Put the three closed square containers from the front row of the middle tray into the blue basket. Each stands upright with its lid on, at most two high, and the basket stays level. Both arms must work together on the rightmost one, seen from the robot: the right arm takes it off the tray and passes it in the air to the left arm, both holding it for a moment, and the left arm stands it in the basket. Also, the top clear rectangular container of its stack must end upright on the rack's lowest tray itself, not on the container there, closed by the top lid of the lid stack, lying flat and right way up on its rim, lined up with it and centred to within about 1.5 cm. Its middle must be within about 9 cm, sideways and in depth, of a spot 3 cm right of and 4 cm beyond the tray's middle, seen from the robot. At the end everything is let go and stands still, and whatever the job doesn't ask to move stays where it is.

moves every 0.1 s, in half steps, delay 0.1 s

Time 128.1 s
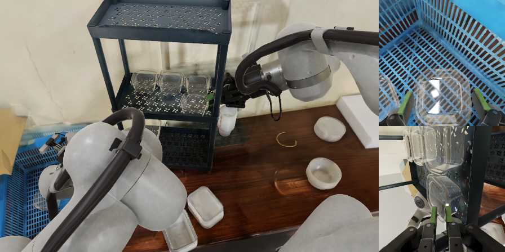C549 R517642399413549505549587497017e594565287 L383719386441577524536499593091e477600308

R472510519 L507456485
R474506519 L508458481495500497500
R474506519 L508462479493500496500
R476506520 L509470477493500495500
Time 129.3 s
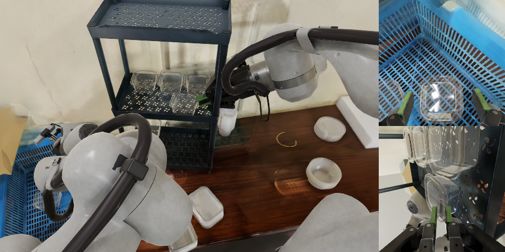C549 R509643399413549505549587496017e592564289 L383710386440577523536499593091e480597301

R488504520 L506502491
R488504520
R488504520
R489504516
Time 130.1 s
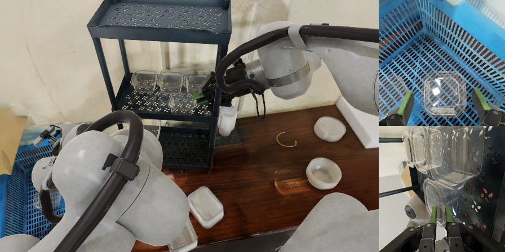C549 R507644402414551506550586496017e590563292 L384710384442578522536500593091e478595299

R503498496 L497498504
R503496496 L497500504
R503496496 L497500504
R503496496 L497500504
R503496496 L497500504
R503496496 L497500504
R503496496 L497500504
R503498496 L497500504
R503498496 L497500504
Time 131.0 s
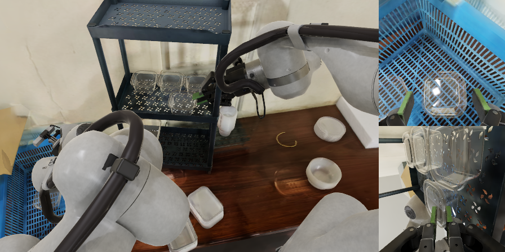C549 R507643403414550506550586496017e590563292 L384710384442578522536500593091e478595299

R503500496
R503502496
R503504496
R501504496
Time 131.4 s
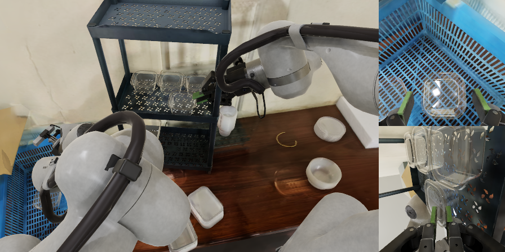C549 R507643403414550506550586497017e590563292 L384710385441578522536500593091e479595300

R501502496
hold
hold
hold
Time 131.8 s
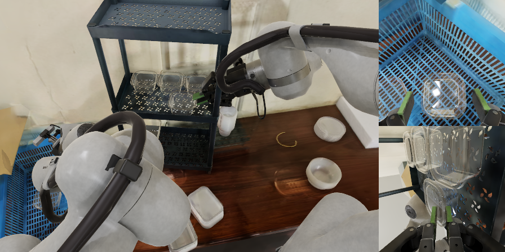C549 R508643402414550506550587496017e590563291 L384710385441578522536500593091e479595300

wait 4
R529494498 L505484503498500491500
R558486497 L509470506497500485500
R556486495 L509470506495500485500
R570478488 L518458504491502474500
R575474482 L527452499488504467500
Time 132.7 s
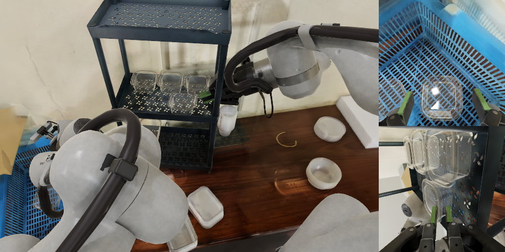C549 R514642403414550508550586497017e592564289 L383706386443579521534499594091e477593299

R558480483 L527460495490504469500
R566478485 L536458491487504465500
R573478484 L542458486485506462500
R558482485 L537466487488506469500
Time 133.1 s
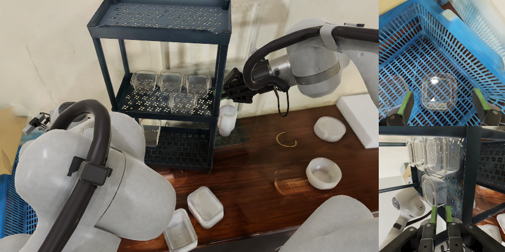C549 R524639402414550508550587498017e595565285 L384699387452586518533499594091e471586295

R560478486502502490500 L542460484487506465500
R558474483510506480500 L547458479485506462500
R557470473517508467507 L552448474484508460500
R550466463522512460507 L557444471484510458500
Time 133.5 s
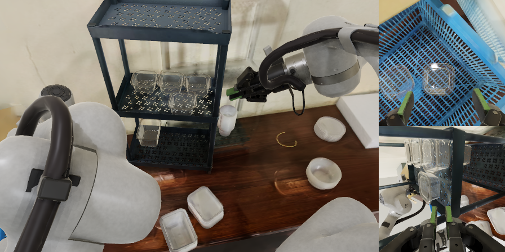C549 R534637401416554511554584500018e596567279 L388692386464592513532499595091e466579290

R537464450525514456515 L562442464484512456500
R526466440526516454510 L565442460486512456500
R515472434526516454518 L568440455486514456500
R508476430526518454510 L569440451488514459500
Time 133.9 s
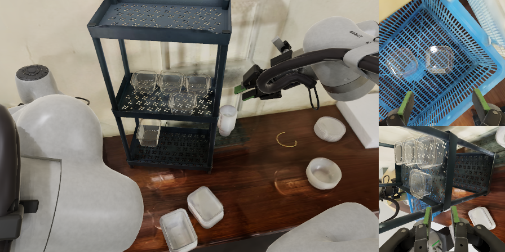C549 R539631395431568522571570506036e595572262 L394681383481598508534499594091e461573282

R497482432523518456519 L569438449490516459500
R491488435523518458511 L572438447492516460500
R493494452516514469509 L559456459495514466500
R488498457516514471510 L555452458496516467500
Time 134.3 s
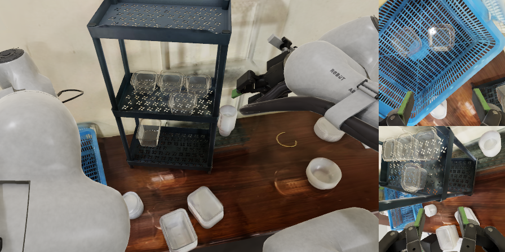C549 R538627386448578535585552509056e590580245 L401671376497600503537498593091e459571274

R484500458516514471510 L558446455499516465500
R484502468513512474507 L551454461500516469500
R476504467514512472524 L551444459500516467500
R472504466514512472524 L551438457501516465500
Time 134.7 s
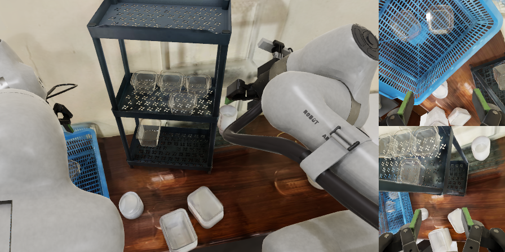C549 R534627380460581544591540509067e587588235 L406663371510600502540494591091e458570269

R477504473513510476523 L546448462500516467500
R469504473513512474513 L546440464501516465500
R461506472516512473500 L550434463500516461500
R469506480513510478500 L544448472501514465500
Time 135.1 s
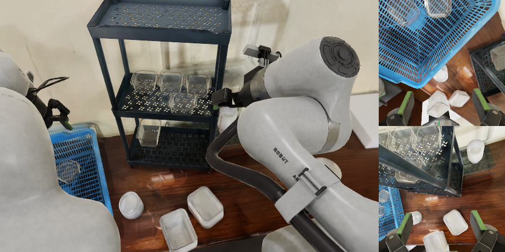C549 R529627375470582549595530508090e584592230 L410655367520598500543491590091e458570266

R459508482513510478500 L542448476501514465500
R453510482513510476500 L546448477499514465500
R436514485516512473500e447510487 L540464484498514469500
R423516489516512471500e438504492 L532478492501512476500e464484497
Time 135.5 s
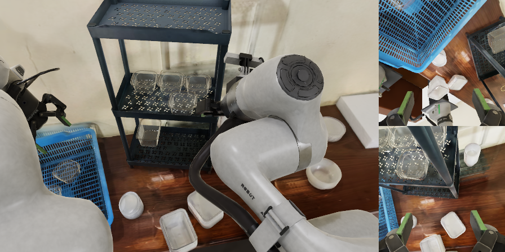C549 R521629371482581556598518506090e580597227 L414645362532595498544487589091e456569264

R415516497516512471500 L525494497502510480500
R411516507514510472500 L523500498501510484500
R406520522512510472500 L521502496501510484500
R403526534510508471500 L521502498501510486500
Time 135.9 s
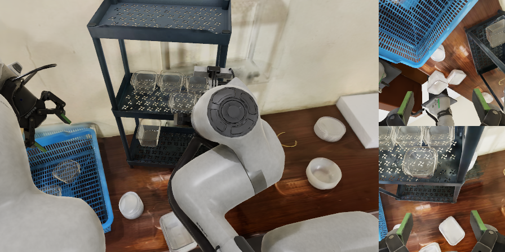C549 R510632369496576565600504501090e572598225 L415643362536593497545486588091e454568264

R422520533504506480500 L516502499502508488500
R433522542502504482500 L510502500502504492500
R442518545501504484500 L506500499
R446518546501504486500
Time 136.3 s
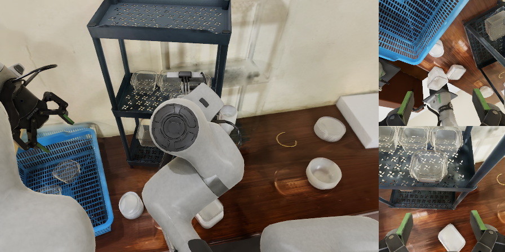C549 R502636373507572569600492497090e560596228 L417644362541591496547483587091e452567264

R449518541500502488500
R456514536500502490500
R463510531498502491500
R468508526499500494500
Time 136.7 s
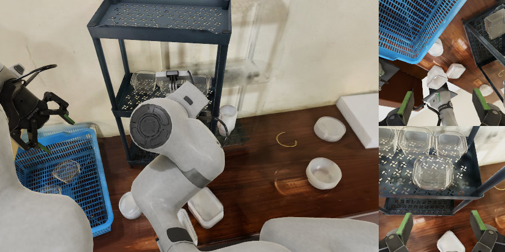C549 R499638379513570570599486495090e552593231 L417644362541591496547482587091e452567264

R471506525499500494500
R471506523
R471508521499500496500
R471506521499500496500
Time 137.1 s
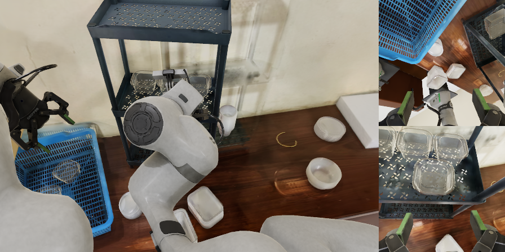C549 R498639382517569570598483494090e548592234 L417643362541591496547482586091e452567264

R472504517
R471502513
R472500507
R473500505
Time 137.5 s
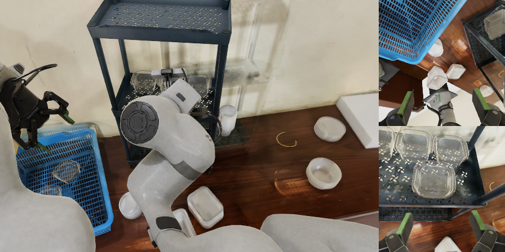C549 R498640384518569570598481493090e545591235 L417643362541591497547482586091e452567264

R473500503 L498504500
R473500503 L498504500
R477500504 L498504500
R485500503 L498504500
